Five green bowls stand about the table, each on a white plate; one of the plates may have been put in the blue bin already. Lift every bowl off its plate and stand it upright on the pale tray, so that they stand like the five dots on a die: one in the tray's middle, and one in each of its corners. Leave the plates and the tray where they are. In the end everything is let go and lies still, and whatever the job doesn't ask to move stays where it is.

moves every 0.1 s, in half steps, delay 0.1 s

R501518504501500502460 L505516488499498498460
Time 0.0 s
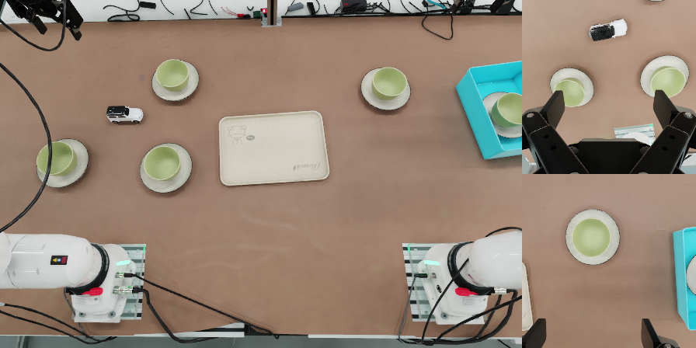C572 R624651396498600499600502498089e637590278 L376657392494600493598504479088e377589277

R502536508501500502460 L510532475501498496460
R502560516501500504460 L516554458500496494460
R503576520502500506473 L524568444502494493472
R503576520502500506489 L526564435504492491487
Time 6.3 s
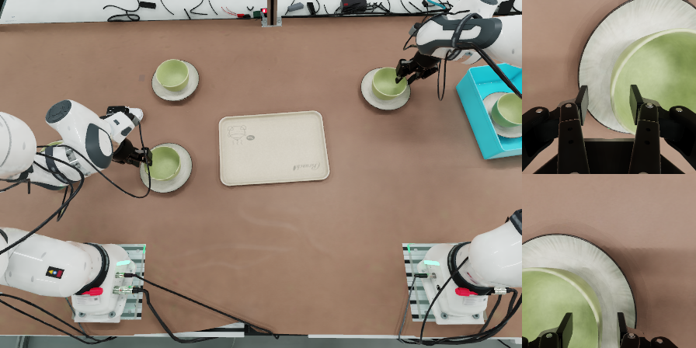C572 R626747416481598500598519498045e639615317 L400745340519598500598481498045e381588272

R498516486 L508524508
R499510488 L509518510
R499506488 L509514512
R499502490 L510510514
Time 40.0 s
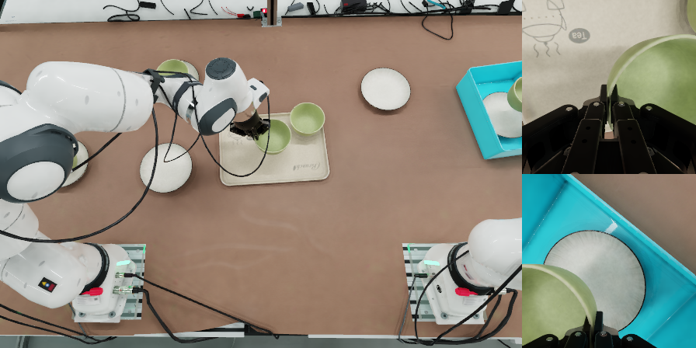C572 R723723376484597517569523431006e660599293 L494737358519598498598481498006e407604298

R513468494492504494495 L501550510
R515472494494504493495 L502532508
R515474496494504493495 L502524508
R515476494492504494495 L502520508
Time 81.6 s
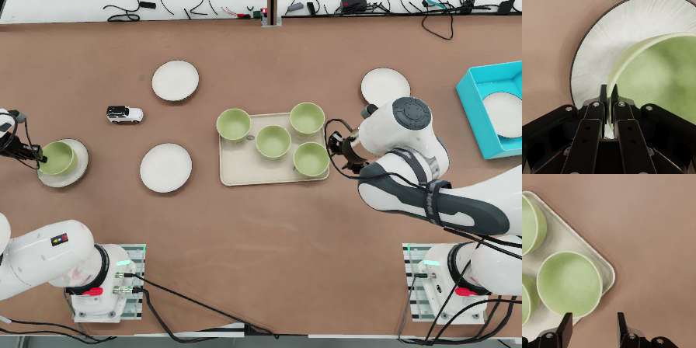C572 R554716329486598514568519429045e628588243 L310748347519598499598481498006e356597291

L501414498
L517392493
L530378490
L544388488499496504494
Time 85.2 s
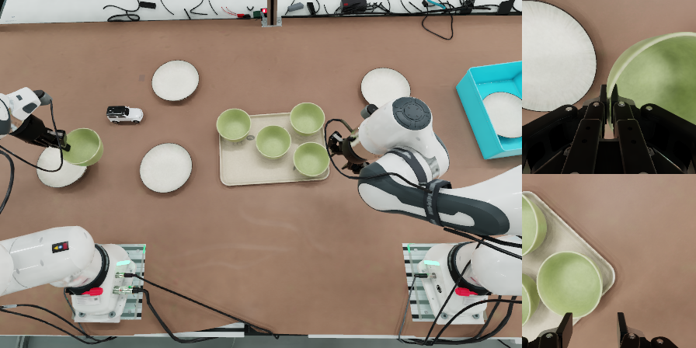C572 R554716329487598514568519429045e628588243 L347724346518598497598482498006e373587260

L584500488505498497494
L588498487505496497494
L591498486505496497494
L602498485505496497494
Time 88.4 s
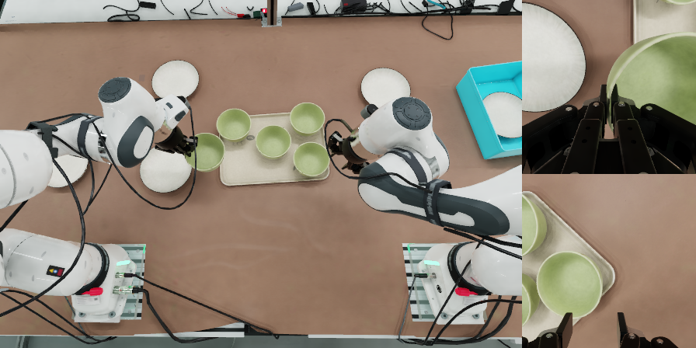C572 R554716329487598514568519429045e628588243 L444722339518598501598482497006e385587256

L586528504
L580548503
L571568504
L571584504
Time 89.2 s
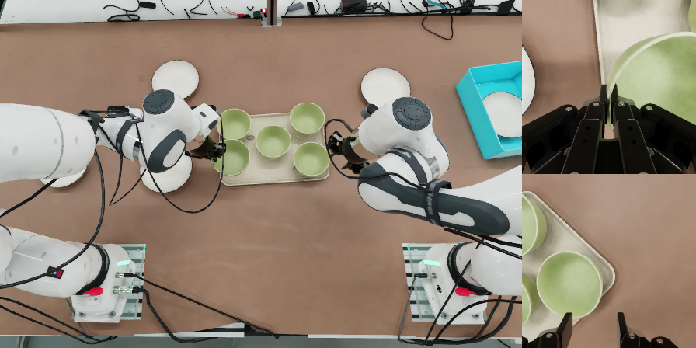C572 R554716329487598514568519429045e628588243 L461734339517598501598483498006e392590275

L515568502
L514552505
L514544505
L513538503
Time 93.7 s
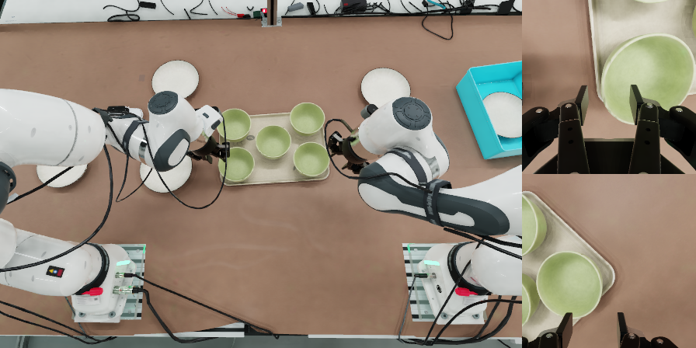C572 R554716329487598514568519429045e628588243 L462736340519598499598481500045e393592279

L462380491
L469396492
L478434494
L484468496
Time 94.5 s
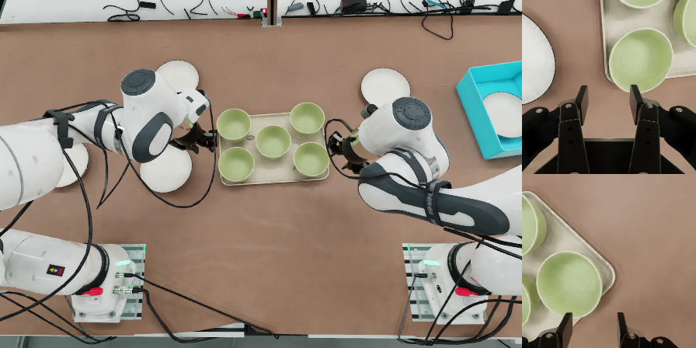C572 R554716329487598514568519429045e628588243 L456716339517599502599483500045e387588256

L502500501497504497500
L503500503
L504500501
L506500500
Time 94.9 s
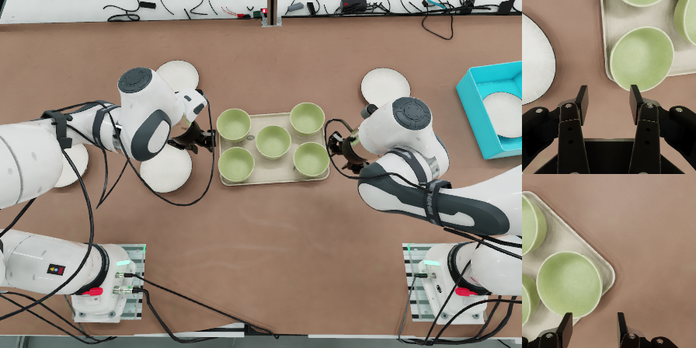C572 R554716329487598514568519429045e628588243 L455716339518598500598482499045e387588256

L506500500
L506500500
L506500500
L507500502
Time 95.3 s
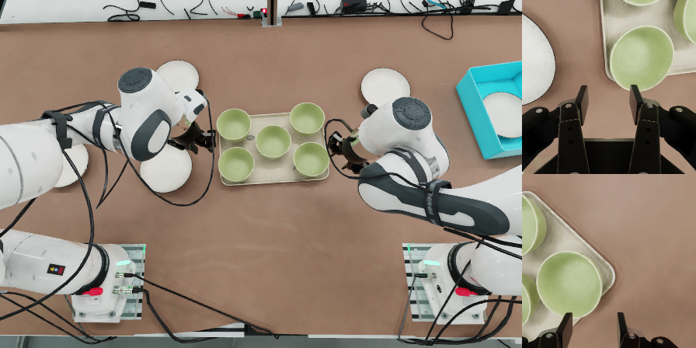C572 R554716329487598514568519429045e628588243 L456716339518598500598482498045e387588256

L505500503
L503500503
hold
hold
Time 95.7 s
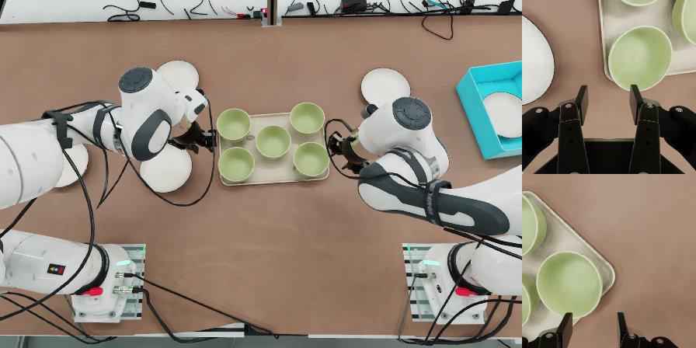C572 R554716329487598514568519429045e628588243 L456716339519598500598481498045e387588256

hold
hold
hold
hold
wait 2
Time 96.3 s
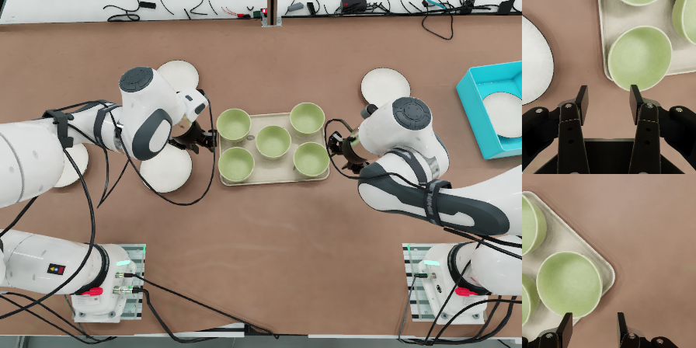C572 R554716329487598514568519429045e628588243 L456716339519598500598481498045e387588257

hold
hold
hold
hold
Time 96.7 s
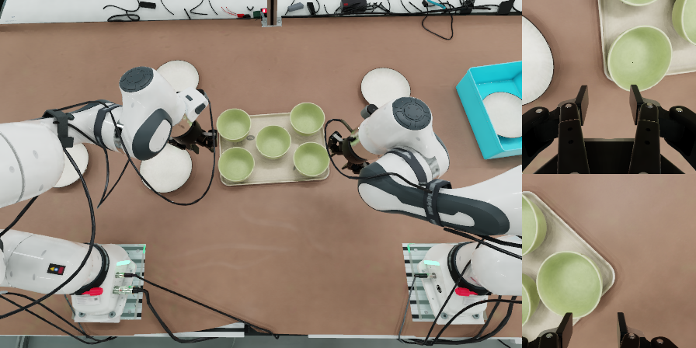C572 R554716329487598514568519429045e628588243 L456716339519598500598481498045e387588257

hold
hold
hold
hold
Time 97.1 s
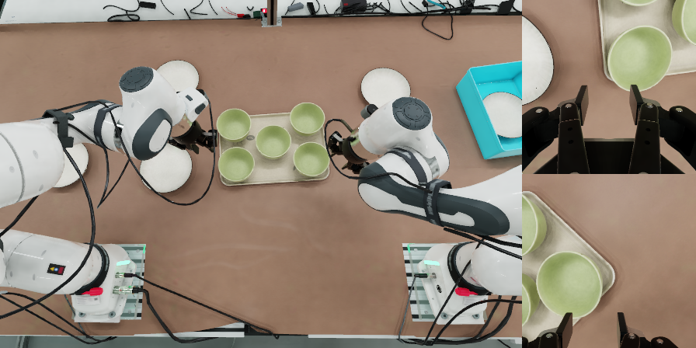C572 R554716329487598514568519429045e628588243 L456716339519598500598481498045e387588257

hold
hold
hold
hold
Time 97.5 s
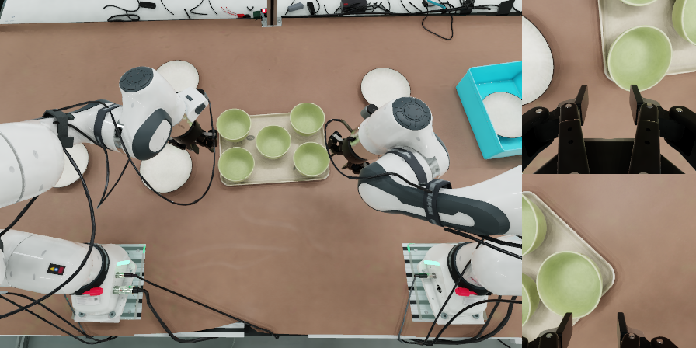C572 R554716329487598514568519429045e628588243 L456716339519598500598481498045e387588257

done
